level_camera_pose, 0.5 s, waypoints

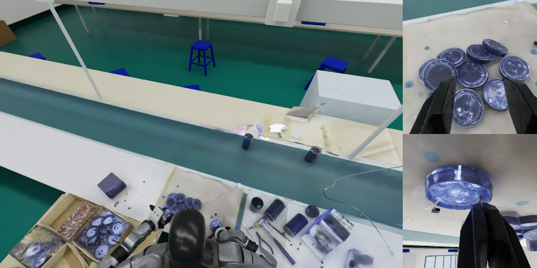R 38 1071 256, -33 82 46, -82 -1 -57, 0. L -186 966 308, 57 48 66, 76 -1 -65, 43. Camera 1101, -2 76 65, 100 3 0
R509768314467582546418499443000 L453741327557548566576499435043

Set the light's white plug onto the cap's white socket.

R509769314467582547418500443000 L454741327557548566576499435043
